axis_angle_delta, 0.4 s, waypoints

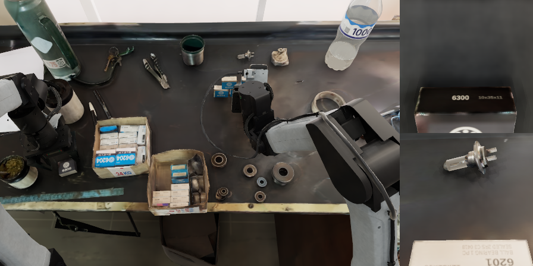R 519 -111 57, 94 -1 -34, -1 -100 0, 48. L 290 379 35, -19 -6 -98, 35 -94 -1, 67. Camera -3 0 708, 49 3 -87, 2 -100 -3

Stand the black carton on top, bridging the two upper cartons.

right position: 0.2 0.1 2.7; rotation: 0.48 -0.88 0.00 2.6; gripper: 4.8
left position: -0.4 -0.2 -1.5; rotation: -0.42 0.90 -0.12 3.1; gripper: 6.7
